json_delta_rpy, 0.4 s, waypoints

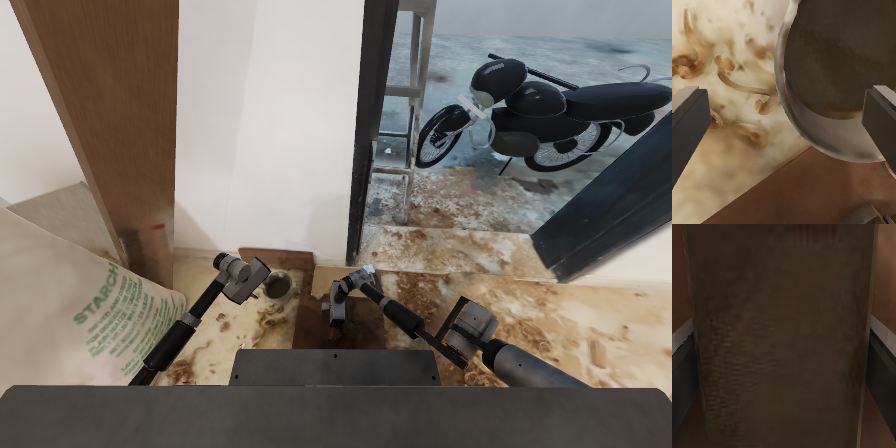R 469 13 20, 0 16 -99, 100 0 0, 46. L 510 292 160, 13 -10 -99, 77 -61 16, 51. Base. Camera 145 1 1020, 63 0 -77, 0 -100 0

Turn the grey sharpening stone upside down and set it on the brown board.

{"right": {"position": {"x": -0.7, "y": -1.2, "z": -6.8}, "grip": 0.00}, "left": {"position": {"x": -0.1, "y": 0.2, "z": -0.3}, "rotation": {"roll": -0.2, "pitch": -0.2, "yaw": -0.2}, "grip": 0.61}}
